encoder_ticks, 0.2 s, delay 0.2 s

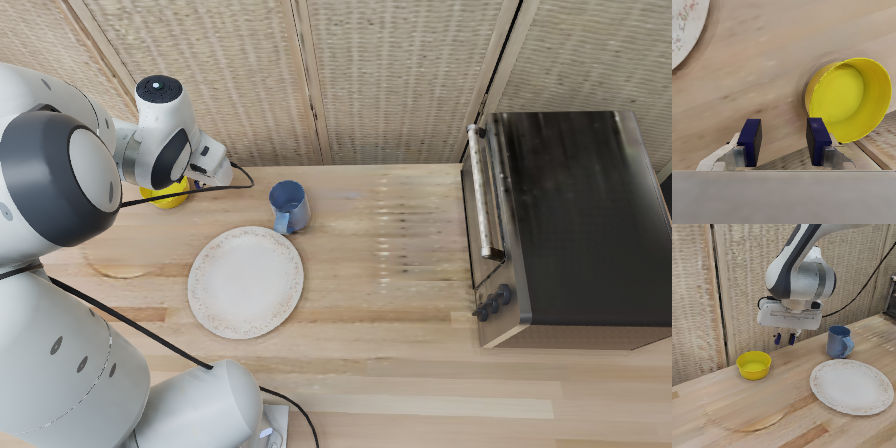R joints 26 16 -11 -136 31 153 50, 502 139 113, 4 21 -98, 30 93 21, 37. Camera -1 -250 919, 44 7 -89, 3 -100 -6
2345,2235,1919,506,2404,3789,2620,37

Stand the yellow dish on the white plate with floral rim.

2369,2285,1936,539,2423,3831,2666,38
